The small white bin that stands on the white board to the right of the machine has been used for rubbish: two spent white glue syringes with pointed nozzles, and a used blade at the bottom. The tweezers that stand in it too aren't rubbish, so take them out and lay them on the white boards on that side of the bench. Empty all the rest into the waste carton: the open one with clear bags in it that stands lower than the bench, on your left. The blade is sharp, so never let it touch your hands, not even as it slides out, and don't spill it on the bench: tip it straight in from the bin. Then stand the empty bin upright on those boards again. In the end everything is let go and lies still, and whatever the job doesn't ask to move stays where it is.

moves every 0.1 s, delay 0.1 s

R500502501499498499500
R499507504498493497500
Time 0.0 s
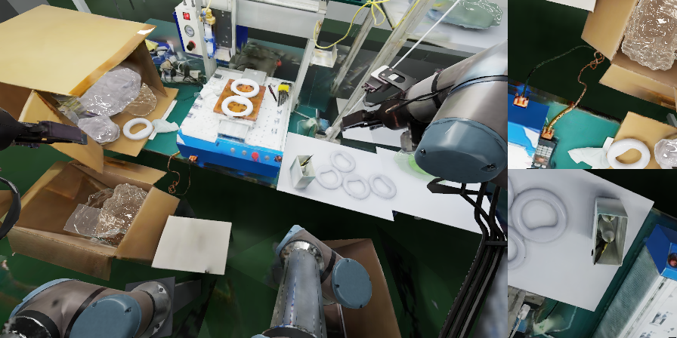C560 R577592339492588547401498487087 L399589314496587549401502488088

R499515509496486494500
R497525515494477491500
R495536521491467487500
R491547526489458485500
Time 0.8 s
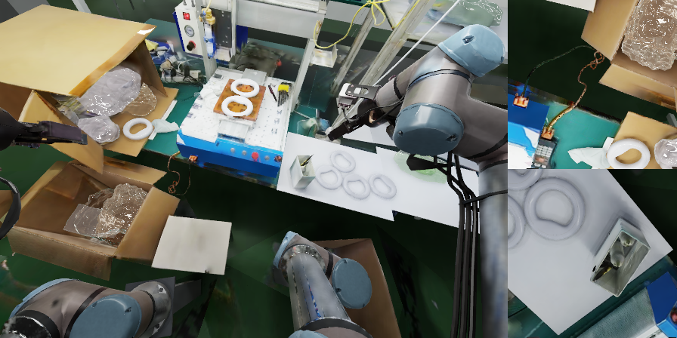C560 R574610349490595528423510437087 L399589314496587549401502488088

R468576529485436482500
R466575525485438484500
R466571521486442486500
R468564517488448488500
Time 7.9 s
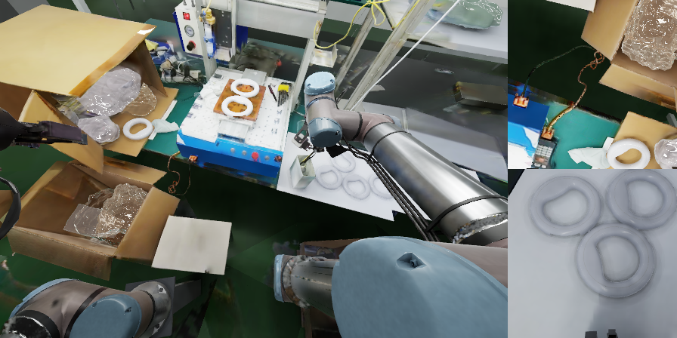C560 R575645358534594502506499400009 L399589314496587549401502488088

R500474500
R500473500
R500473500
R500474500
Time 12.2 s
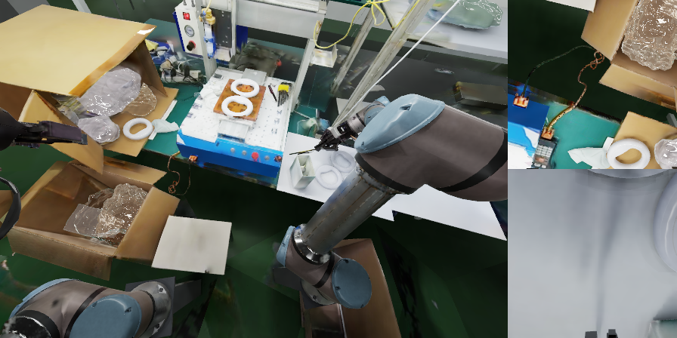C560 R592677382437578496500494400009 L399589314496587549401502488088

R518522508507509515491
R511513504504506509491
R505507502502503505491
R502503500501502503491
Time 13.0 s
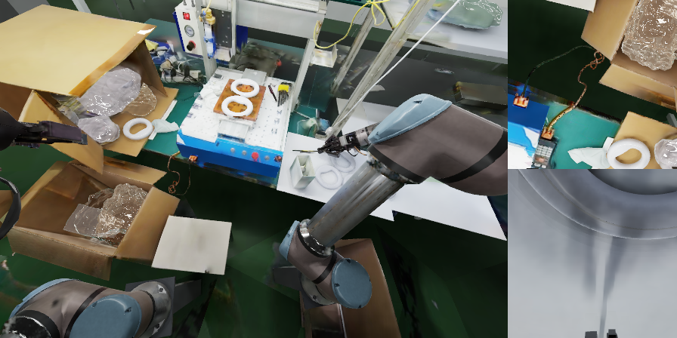C560 R597682384428569506492500400009 L399589314496587549401502488088

R499503499
R500505500
R500507500
R500508500
R500508500
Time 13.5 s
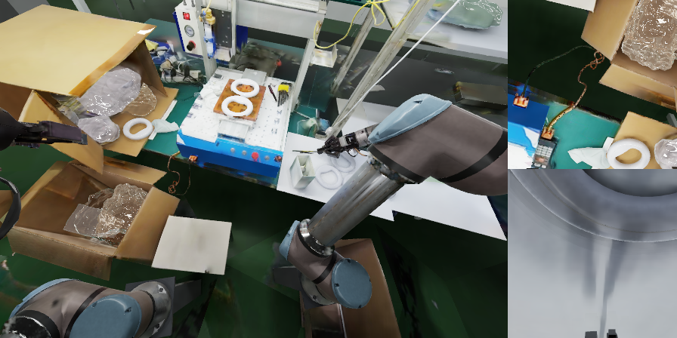C560 R597684384427568506492500400009 L399589314496587549401502488088

R500507500
R500507501
R500506501
R500506501
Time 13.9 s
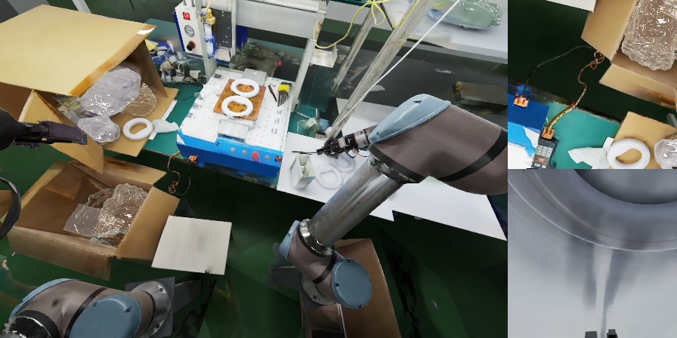C560 R597685384427568506492500400009 L399589314496587549401502488088

R500505500
R500505500
R500505500
R500504500
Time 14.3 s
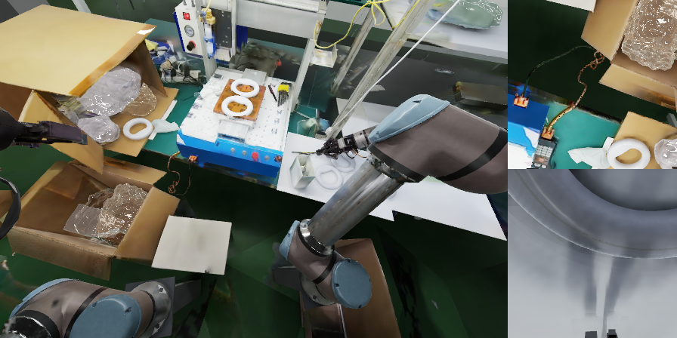C560 R597686384427568506492500400009 L399589314496587549401502488088

R500504501
R500504501
R500504501
R500505500
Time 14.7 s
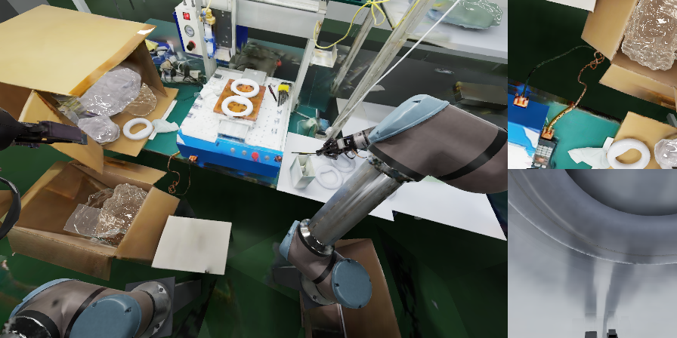C560 R597687384427568506492500400009 L399589314496587549401502488088

R500505500
R500504500
R500503500
hold
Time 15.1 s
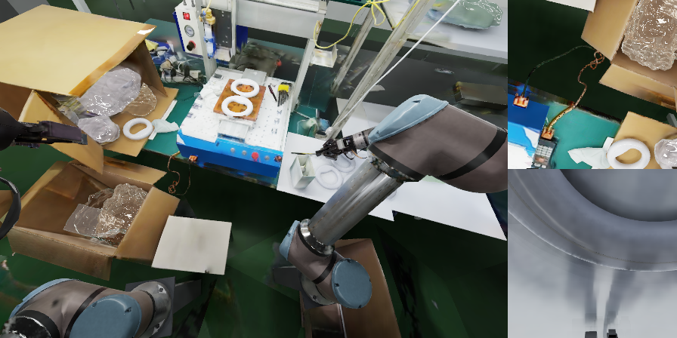C560 R597688384427568506492500400009 L399589314496587549401502488088

hold
hold
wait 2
R500500500500500499523
R500499500500500499523
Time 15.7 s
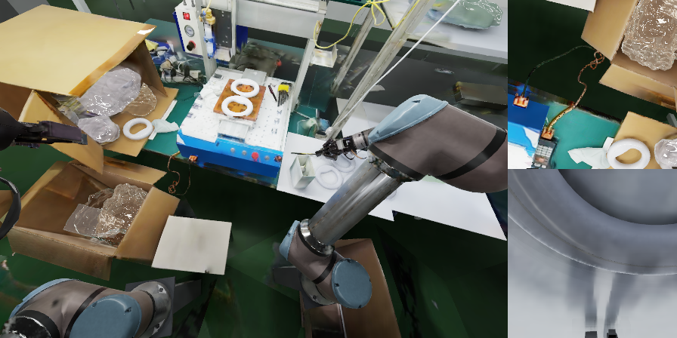C560 R597689384427568506492500400009 L399589314496587549401502488088

R500499500500500500523
R500498500500500500523
R500492501500500500520
R500486501500500500505
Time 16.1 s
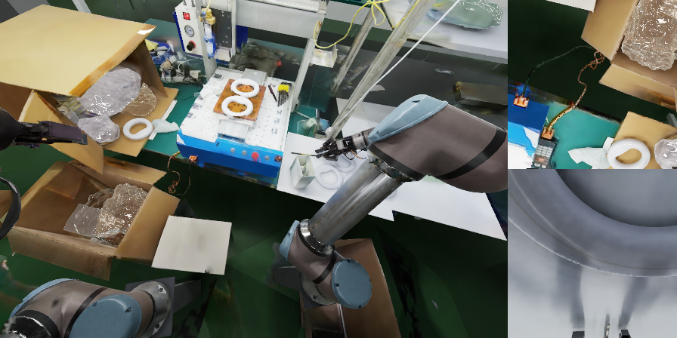C560 R597689384427569506492500400032 L399589314496587549401502488088

R500480501
R500476501
R500474501
R500479501
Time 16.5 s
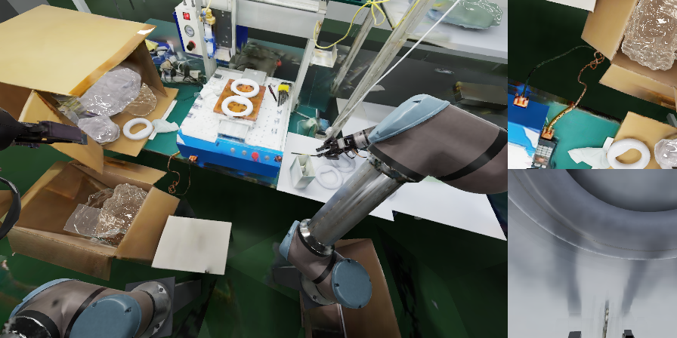C560 R597685384427569506492500400032 L399589314496587549401502488088

R500485501
R500490501
R500494501
R500495501
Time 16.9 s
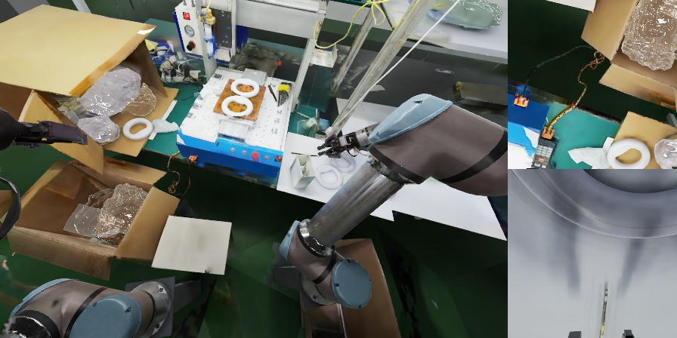C560 R597682384427569506492500400032 L399589314496587549401502488088

R500496501
R500497501
R500497501
R500498501
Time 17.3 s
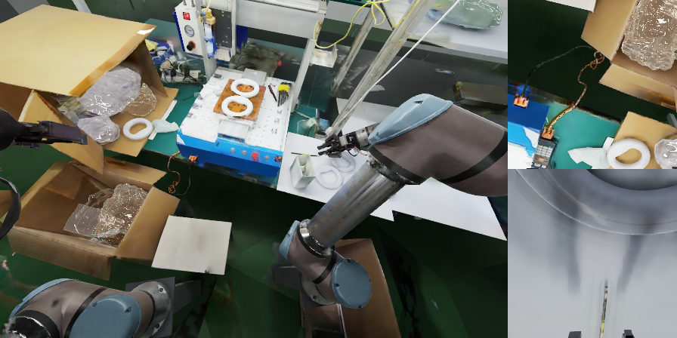C560 R597681384428569506492500400032 L399589314496587549401502488088

R500498501
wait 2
R499493499500503500540
R498488498499506499540
R497483496499508499540
R497480495499510499540
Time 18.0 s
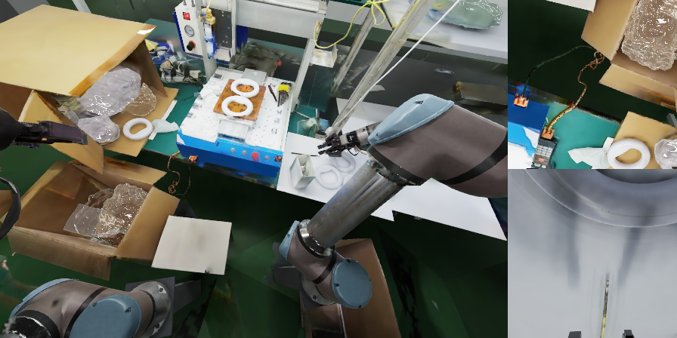C560 R597679384428569507489500401040 L399589314496587549401502488088

R497479494498511499540
R497480495499511499533
R497480494498511499519
R497479494498511499516
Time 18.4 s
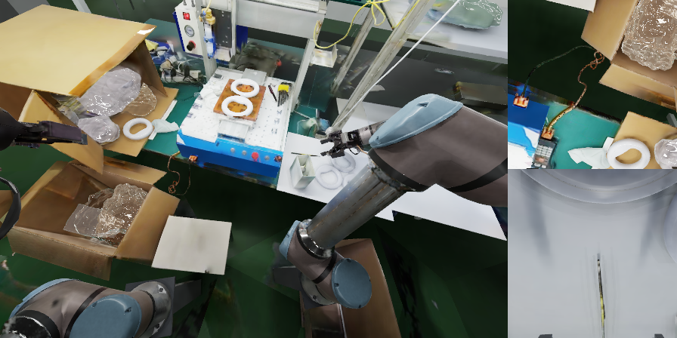C560 R596674383430570513481499402076 L399589314496587549401502488088

R497479494498512498512
R496478494498512498500
R496478494499512498500
R496479494499511499500
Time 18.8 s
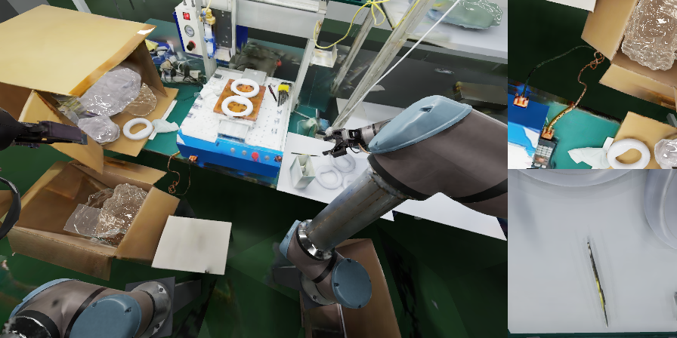C560 R595669382432571518471497404087 L399589314496587549401502488088

R496480494499511499500
R496480493499512499500
R496479493498513499500
R496479492498513499500
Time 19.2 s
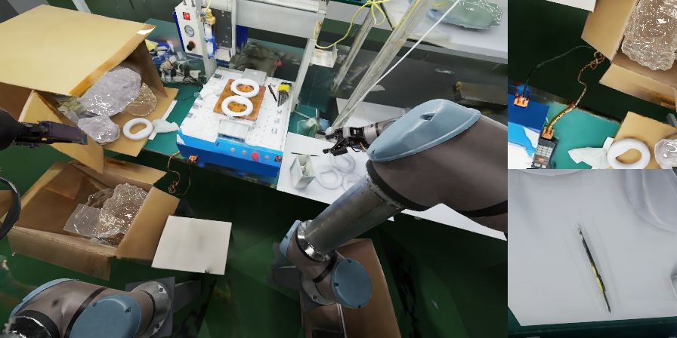C560 R594664380435572523463497407087 L399589314496587549401502488088

R495479492498513499500
R496483493499510499500
R495484491499511499500
R494485490498512498500
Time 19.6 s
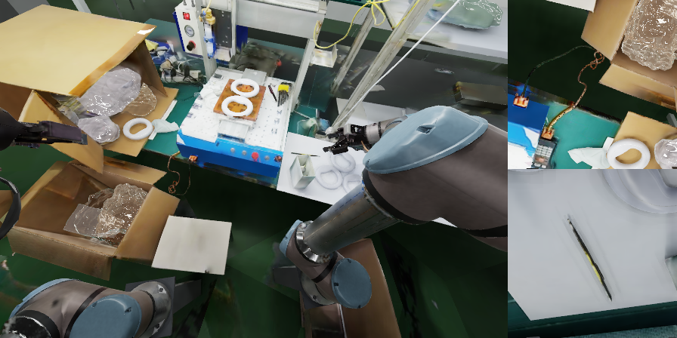C560 R593659379438573529453496412087 L399589314496587549401502488088

R493485488498514498500
R492485486498515498500
R494488488498513498500
R493490486498513499500
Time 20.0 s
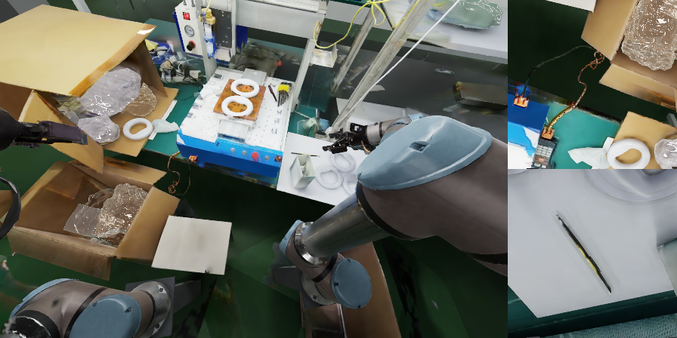C560 R591655376443575535444496418087 L399589314496587549401502488088

R492492485498514499500
R490494483498514498500
R489494481498515498500
R491496484498513498500
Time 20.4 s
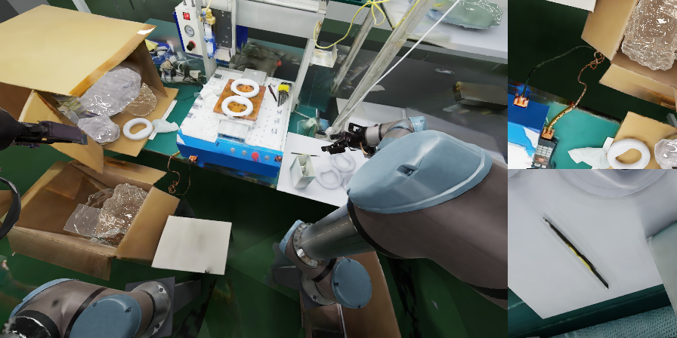C560 R589652373449576540435496424087 L399589314496587549401502488088

R491498483498513499500
R490500482498512499500
R489502481498513499500
R489503480498513498500
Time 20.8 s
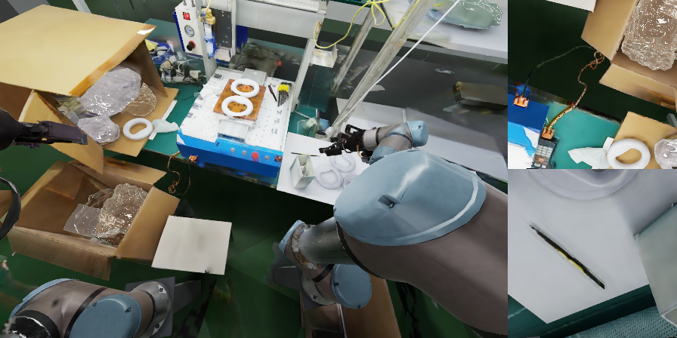C560 R587651369453577544428495431087 L399589314496587549401502488088

R489503480498513498500
R488504479498513498500
R488504479498513498500
R487504478498514498500
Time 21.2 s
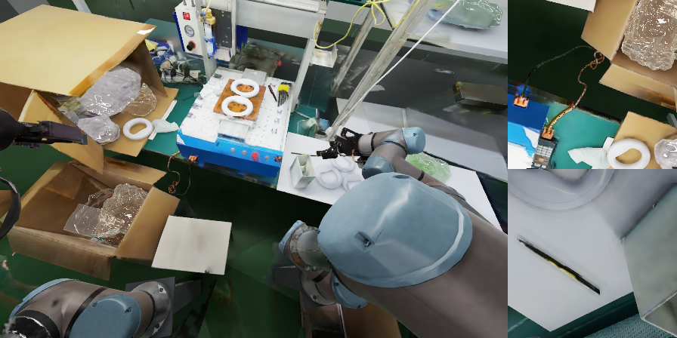C560 R584652364460579548420496440087 L399589314496587549401502488088

R487504478498514498500
R487504478499514499500
R490504483499510499500
R490504483499510499500
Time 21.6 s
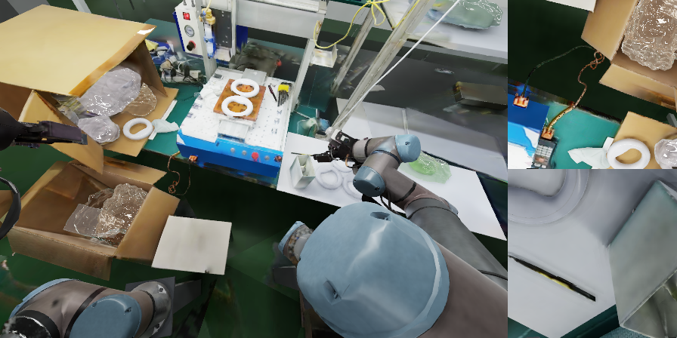C560 R581652359467580551414496450087 L399589314496587549401502488088

R490504483499511499500
R489504482498512499500
R489504480498513499500
R488504479498513498500
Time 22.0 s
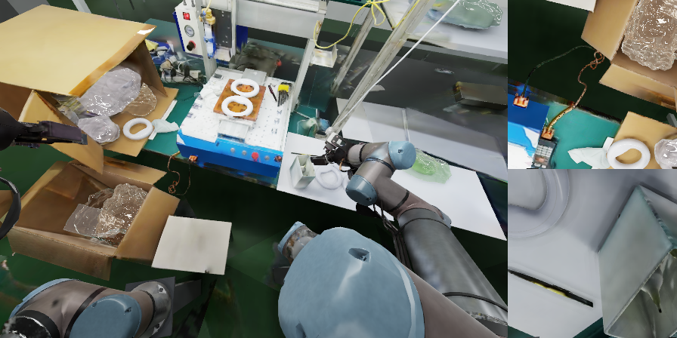C560 R578653355472580553409497458087 L399589314496587549401502488088

R491504484498510499500
R491504483499510499500
R491504484499510499500
R490504483499511499500
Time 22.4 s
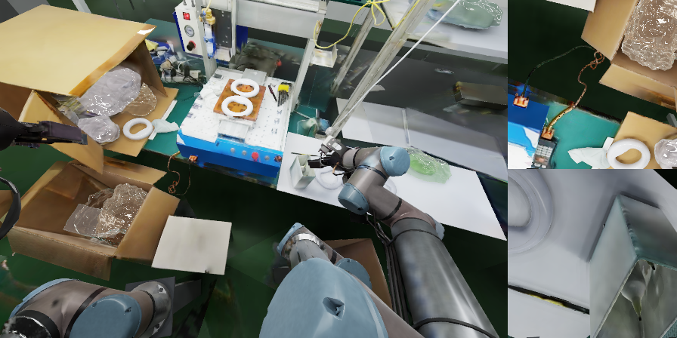C560 R576653351478581554406497466087 L399589314496587549401502488088

R490504483498511499500
R490504483498510499500
R491504484498510499500
R493503486499508499500
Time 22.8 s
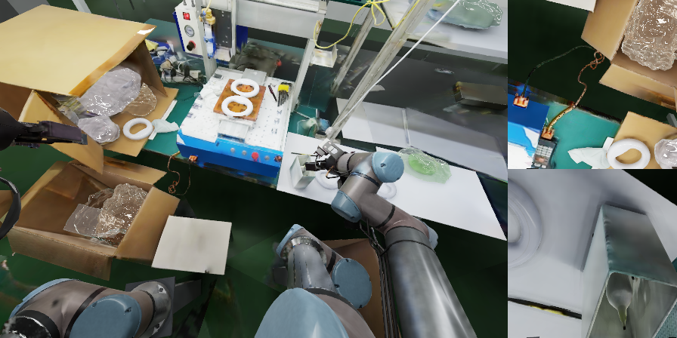C560 R574654348483582555404498474087 L399589314496587549401502488088

R493503488499507499500
R494503489499507499500
R494503490499506499500
R495503490499506499500
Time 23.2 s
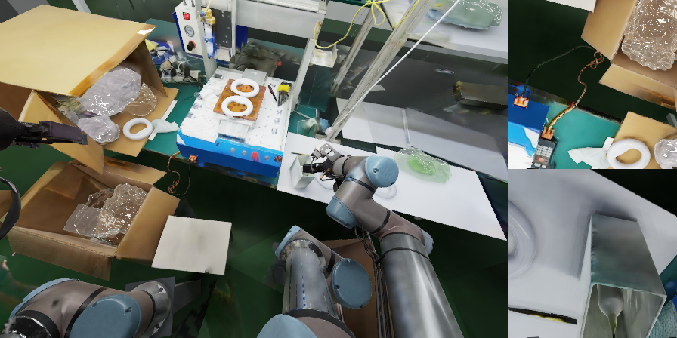C560 R572654344488583555402498481087 L399589314496587549401502488088

R495503491499505499500
R496503491499505499500
R496503492499505499500
R496503493499504500500
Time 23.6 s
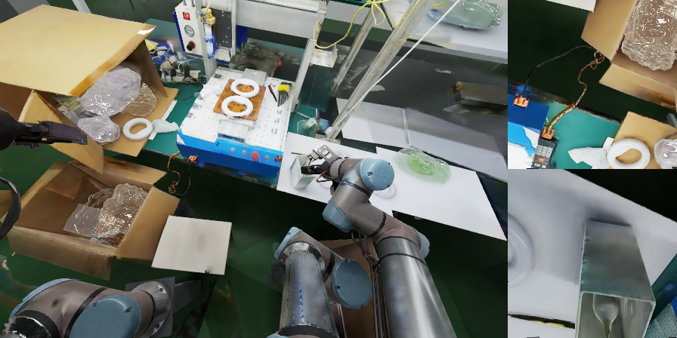C560 R571654343491583555401499485087 L399589314496587549401502488088

R497503494499504500500
R497502494499503500500
R497502495
R497502495499503500500
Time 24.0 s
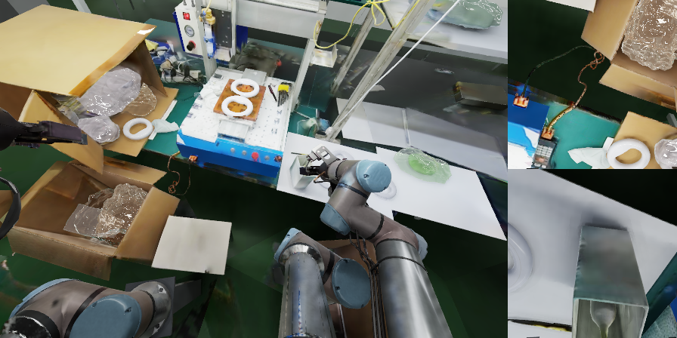C560 R570654341493583555401499488087 L399589314496587549401502488088

R497503495
R498503495
R498503495499502500500
R498502495500502499500
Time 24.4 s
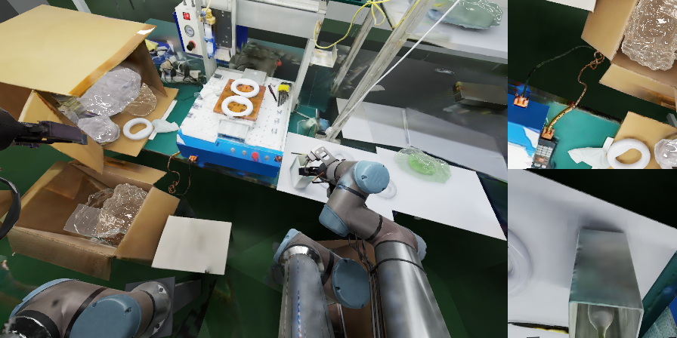C560 R569654340494583555401499490087 L399589314496587549401502488088

R498503495499503499500
R498503495
R498502496
R498502496500502500500
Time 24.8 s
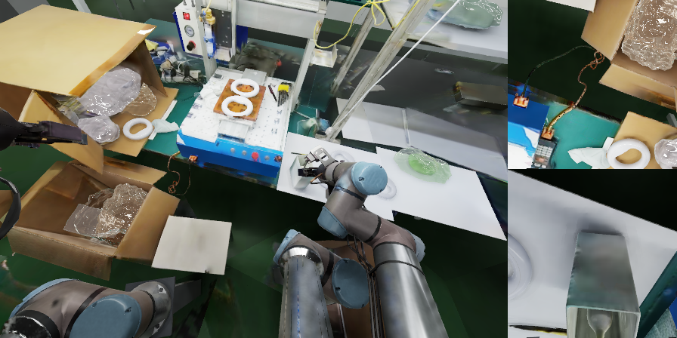C560 R569655339495584555400500492087 L399589314496587549401502488088

R498502496
R498502497
R499502498
R499502499
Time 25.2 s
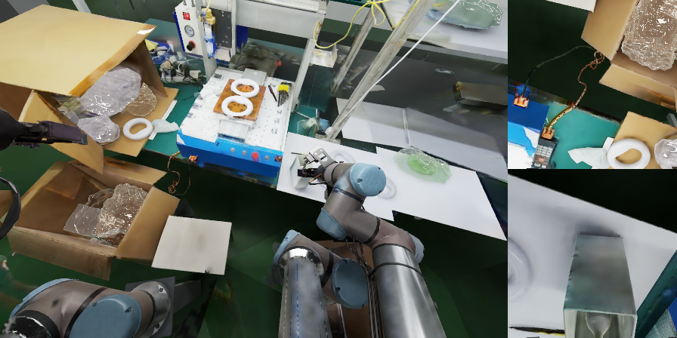C560 R569655339496584555400500493087 L399589314496587549401502488088

R500502499
R500502499
R500502499
R500502499
R500502499
R500502499
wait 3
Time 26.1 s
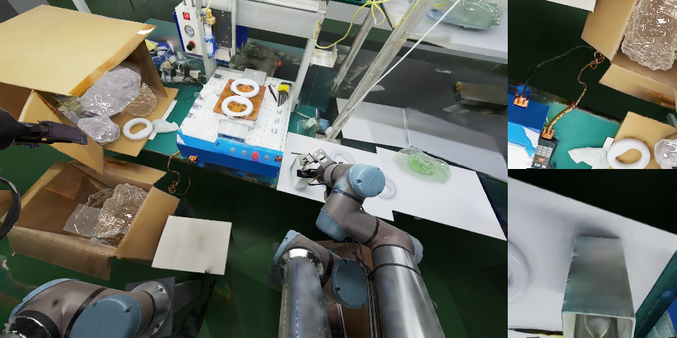C560 R568655338496584555400500493087 L399589314496587549401502488088

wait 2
R500505504501501500500
R500509507503501500500
R500513510505501500500
R499515511506500501500
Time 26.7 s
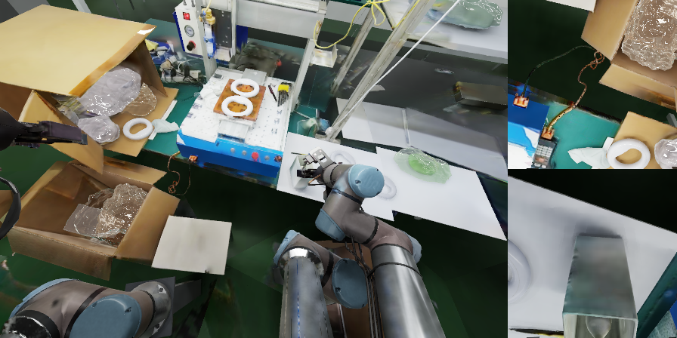C560 R569656339497583555400500494087 L399589314496587549401502488088

R499515511506500501500
R499515511506500501500
R500513509505500501500
R500512509504500500500
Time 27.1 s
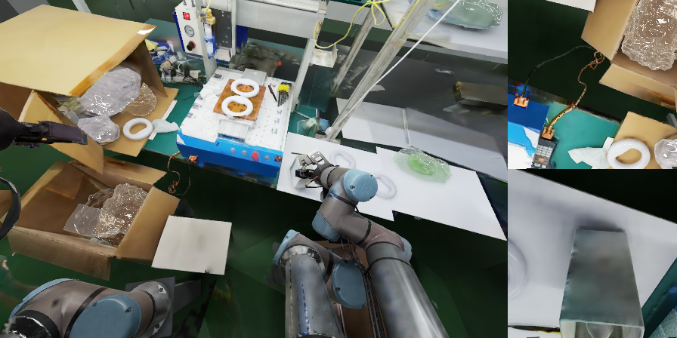C560 R569660342496580560400500494087 L399589314496587549401502488088

R499511508504500500500
R499510507504500500500
R499509507504500501500
R499508506503499501500
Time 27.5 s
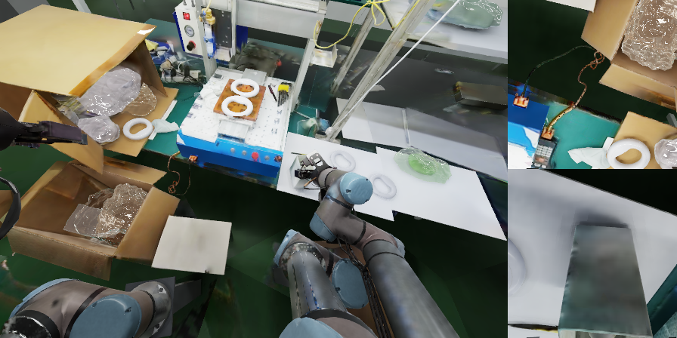C560 R569663344497578563400500494087 L399589314496587549401502488088

R499507505503499501500
R499507505
R499506505502500500500
R499506504
